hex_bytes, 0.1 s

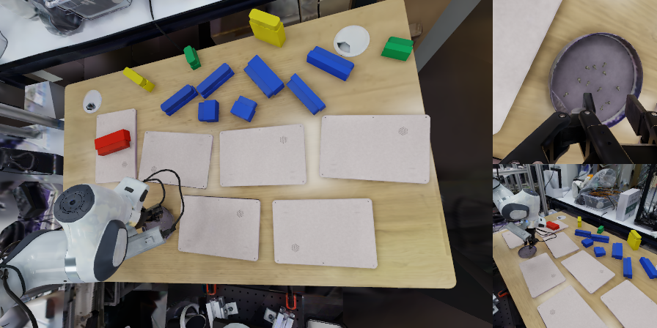R -497 645 -94, -27 94 -21, -86 -33 -38, 37. Camera 700, -28 95 11, 96 28 0

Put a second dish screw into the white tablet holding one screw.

7FF84C82C89D8216EC934
